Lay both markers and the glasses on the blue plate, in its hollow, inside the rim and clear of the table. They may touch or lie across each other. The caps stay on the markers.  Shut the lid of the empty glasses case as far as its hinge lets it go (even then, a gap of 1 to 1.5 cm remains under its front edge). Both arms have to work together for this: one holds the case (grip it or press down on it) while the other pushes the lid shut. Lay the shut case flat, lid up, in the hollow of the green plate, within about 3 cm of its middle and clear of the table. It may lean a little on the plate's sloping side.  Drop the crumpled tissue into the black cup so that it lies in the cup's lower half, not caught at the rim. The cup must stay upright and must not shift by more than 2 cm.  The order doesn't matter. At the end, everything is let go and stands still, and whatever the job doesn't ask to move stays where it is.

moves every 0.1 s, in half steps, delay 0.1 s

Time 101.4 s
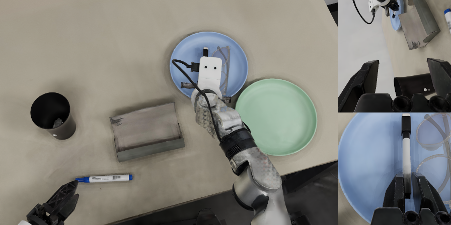C569 R518730357504569573600501493008e537684285 L454699286554532578482595474054e429688208

hold
hold
hold
hold
R498498502
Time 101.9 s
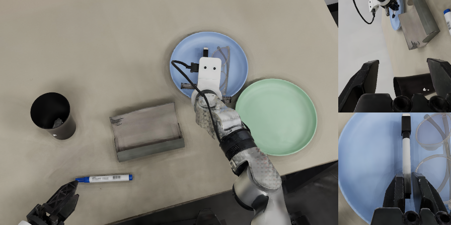C569 R519731357505568573600499494008e537684285 L454699286554532578482595474054e430688208

hold
hold
hold
hold
R500498500500502500515
R498498500500502500515
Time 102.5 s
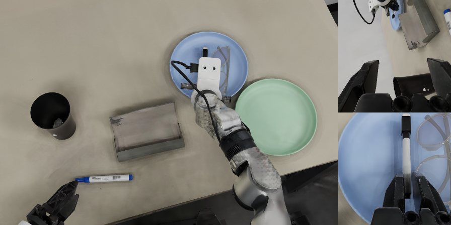C569 R518731357505568573600499494009e536684285 L454699286554532578482595474054e430688208

R498498500500500500512
hold
hold
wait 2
R497454493500498500500
R494412483500494500500
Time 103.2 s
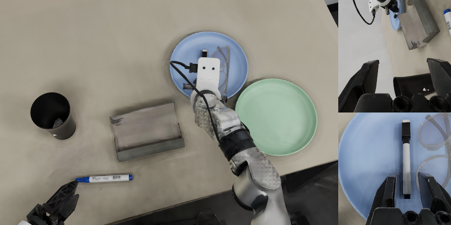C569 R518730357505568573600498494023e538684285 L454699286554532578482595474054e430688208

R474422460498476502500
R455458439495460503500
R450488432495454503500
R451496432495454503500
R453500432497454504500
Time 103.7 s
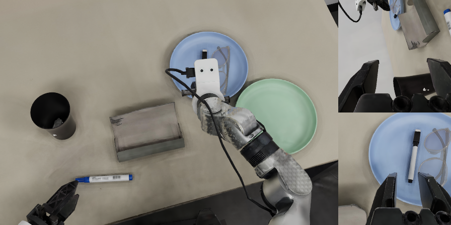C569 R514718348491568573599497515023e550682284 L454699286554532578482595474054e430688208

R458502431498454502500
R458502431498454502500
R459500433498456502500
R461502434496456501500
R463504436498456500500
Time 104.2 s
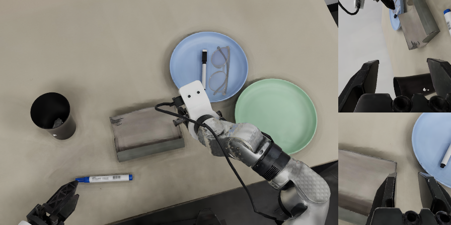C569 R505718334466569564588498548023e557682280 L454699286554532578482595474054e430688208

R465506438498456500500
R464506440498456500500
R464506442498458500500
R464508446498458500500
R461506452500458502500
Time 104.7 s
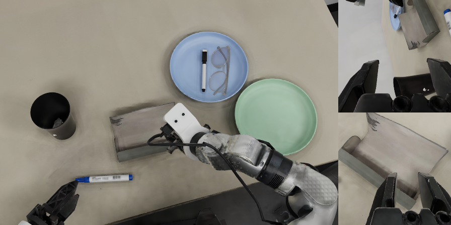C569 R495719319445570546564499577023e559681280 L454699286554532578482595474054e430688208

R460506454500458500500
R458506457500458500500
R454506457500456502500
R454510459498458502500
R455510463500458502500
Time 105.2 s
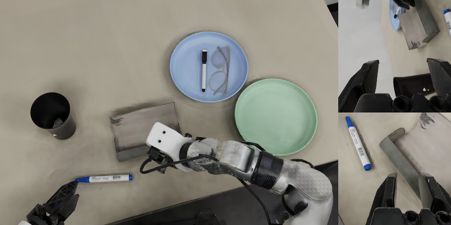C569 R486721310434571527537500593023e556680281 L454699286554532578482595474054e430688208

R471506479500474502500
R474506482500478502500
R473504480498478502500
R469502479500476502500
R483502491500486502500
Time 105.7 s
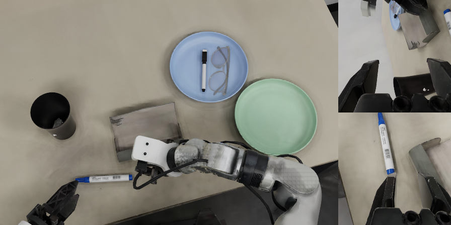C569 R479723303430571510514500599023e552680284 L454699286554532578482595474054e430688208

R485500492500488502500
R485500492500488502500
R481498491500488502500
R483500493499490504500
R483498493499490504500e488512500
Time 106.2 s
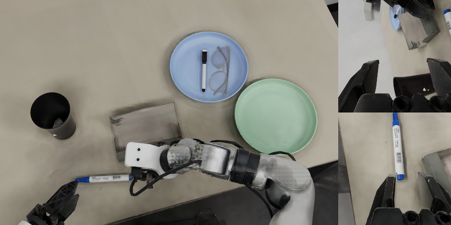C569 R476724300430571501502500600023e549680285 L454699286554532578482595474054e430688208

R485498494499490504500
R486496496499492504500
R492498501
R492496501
R494496501
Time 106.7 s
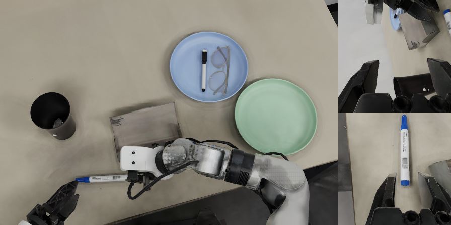C569 R474724298430571497495500600023e547681285 L454699286554532578482595474054e430688208

R496496501
R496496501
R496496501
R496496501
R496496501
R496496501
R498496502
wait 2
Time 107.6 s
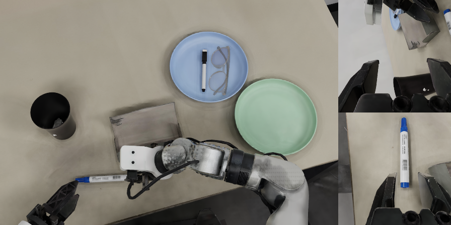C569 R473724298429570497496500600023e546681285 L454699286554532578482595474054e430688208

hold
R492516501498500500514
R484528500498500500514
R484534502500502498507
R490532502
R491526503
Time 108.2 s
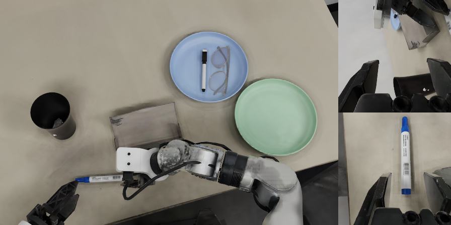C569 R471728298429570496496502600036e544684285 L454699286554532578482595474054e430688208

R492522501
R496520501
R498520500
R500520500
R498518498
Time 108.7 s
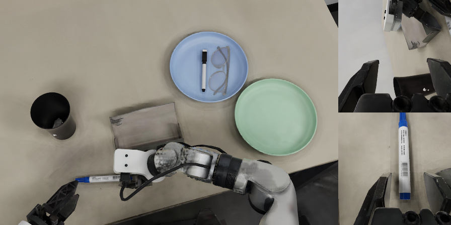C569 R470732298429570497497501600036e542686284 L454699286554532578482595474054e430688208

R498512498
R500508498
R501506496
R501506496
R503506496
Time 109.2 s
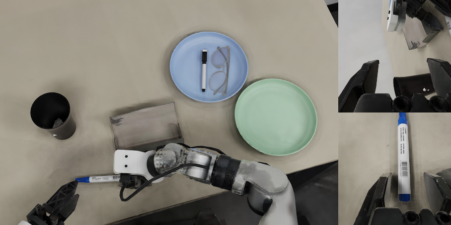C569 R469733299429570497497500600036e541687284 L454699286554532578482595474054e430688208

R503506496
R501504496
R503504496
R503506496
R503506496
R503504496
R503506496
R503506494
R503506496
R503504496
R503506496
R503506496
R503504496
R503506496
R503506496
R503506496
R503504496
R503506496
R503506496
R503504496
R503504496500498498464
R503506496500498498464
R503504496498498498478
R503504496498500498488
R503504496498500498488
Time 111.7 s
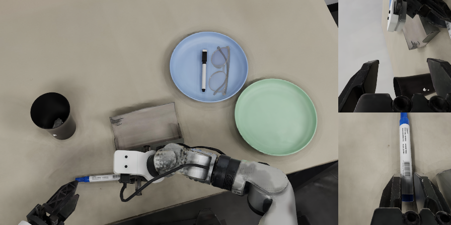C569 R469733299428570497496500600013e542686284 L454699286554532578482595474054e430688208

R503504496498500498488
R503504496
R503504496
R503506496
R502504498
R502504498
R502504498
R502504498
R502504498
R502504498
R506460503500504500490
R509416507500506500490
R516406527502520502490
R522420544501532506490
R532448555499542504490
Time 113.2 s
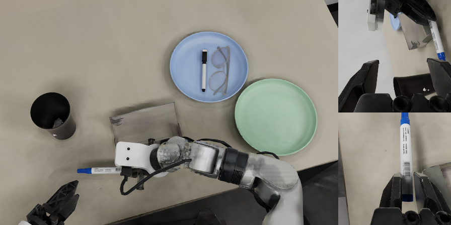C569 R474723302431572504507501600013e545681285 L454699286554532578482595474054e430688208

R533456562501544506490
R535462562503544505490
R537466564503544505490
R537466564503544505490
R539468566503546505490
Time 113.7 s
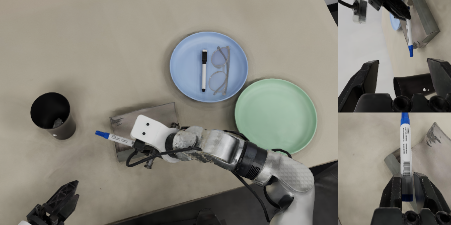C569 R481717314435572524535500594013e549679285 L454699286554532578482595474054e430688208

R544470569503548505490
R544474569503548505490
R546478570501548504490
R546480572501548504490
R544486569503548505490
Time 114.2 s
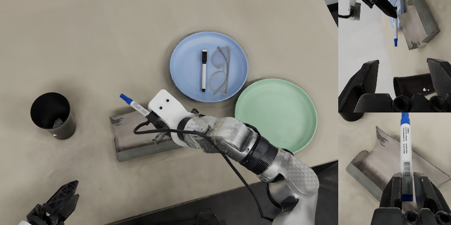C569 R491714327447572545565500576013e551680284 L454699286554532578482595474054e430688208

R542490569503546505490e488512500
R542494569503546505490
R550494572506548503490
R554496573506550501490
R550496572506548503490
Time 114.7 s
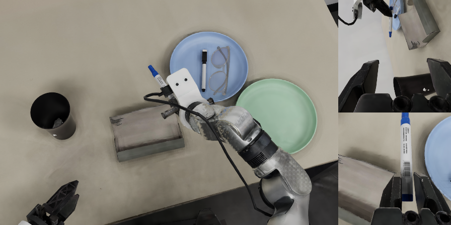C569 R500715340465573559586500551013e548681284 L454699286554532578482595474054e430688208

R552496572506548501490
R550490574508548501490
R533488551508532501490
R530500543508526499490
R525510536508522499490
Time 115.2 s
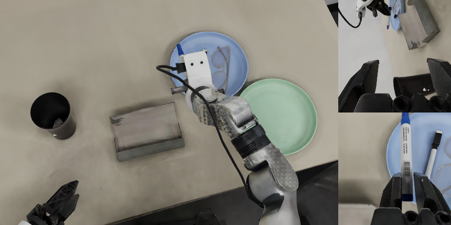C569 R510719351485573567598500521013e542681286 L454699286554532578482595474054e430688208

R523512538508522499490
R516502531508514499490
R511500522508508499490
R506502515508504499490
R500502514508500499490
